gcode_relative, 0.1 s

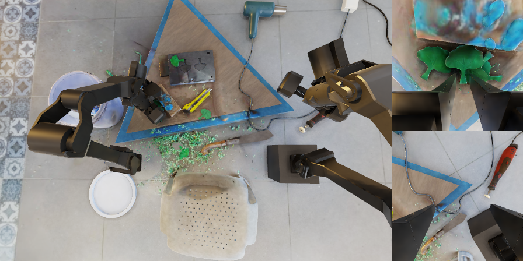R 210 -271 250, 20 -13 -97, -50 -87 2, 86. L 226 269 68, -5 -3 -100, -69 -72 6, 20. Camera 55 34 796, 10 5 -99, 0 -100 -5

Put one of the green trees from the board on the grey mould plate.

T2 G91 G1 X-0.3 Y-0.1 Z-0.2 A0.0 B-0.3 C0.0 S15.0
